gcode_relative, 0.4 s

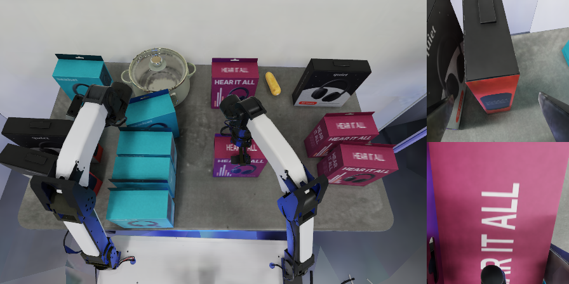R 344 -102 170, -1 -2 -100, -100 -4 1, 78. L 370 386 238, 7 73 -67, 99 -11 -2, 87. Camera -9 -2 945, 44 -2 -90, 3 -100 4

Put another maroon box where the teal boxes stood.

T1 G91 G1 X0.2 Y5.3 Z37.2 A12.5 B0.6 C-0.4 S87.8
T2 G91 G1 X0.0 Y0.0 Z0.0 A0.0 B0.0 C0.0 S87.5
